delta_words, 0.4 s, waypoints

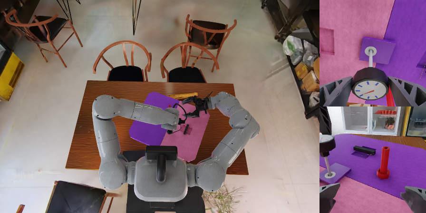R 138 1124 569, -94 34 -5, -5 0 100, 79. L 62 1095 481, 9 92 39, -98 0 22, 40. Camera 1305, -1 89 47, 100 2 0

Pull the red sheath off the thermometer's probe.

R right 0 open 1 L down 27 close 15
